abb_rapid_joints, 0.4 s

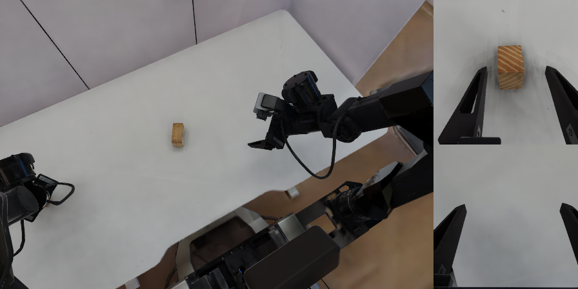R joints 16 95 -26 -18 18 -20, 285 -197 127, 50 45 -74, 67 -74 1, 90. L joints 0 131 -64 -3 19 -34, 436 385 29, 40 31 -86, 61 -79 -1, 58. Camera 73 43 754, 33 -19 -92, -49 -87 0
T_ROB_R: MoveAbsJ [15.9,95.2,-26.2,-17.7,18.0,-20.2], vmax, fine, tool0;
T_ROB_R: g_MoveTo 89.9;
T_ROB_L: MoveAbsJ [0.3,130.6,-64.0,-2.7,18.6,-33.8], vmax, fine, tool0;
T_ROB_L: g_MoveTo 58.1;

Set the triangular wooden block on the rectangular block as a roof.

T_ROB_R: g_MoveTo 91.2;
T_ROB_L: MoveAbsJ [0.9,132.0,-64.3,-3.3,18.3,-34.2], vmax, fine, tool0;
T_ROB_L: g_MoveTo 15.9;
